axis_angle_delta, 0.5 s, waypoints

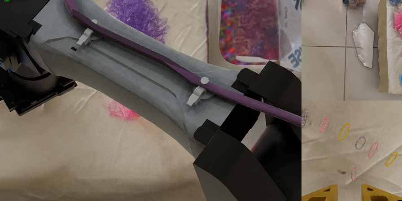R 263 34 32, -1 -1 -100, 51 -86 0, 17. L 270 352 306, 48 1 -88, -1 -100 -2, 93. Camera 54 2 790, 25 -13 -96, -1 -99 13

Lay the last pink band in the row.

right position: 0.3 0.0 -0.4; rotation: 0.11 -0.26 -0.96 1.6; gripper: 1.6
left position: 0.0 0.0 0.0; gripper: 9.3
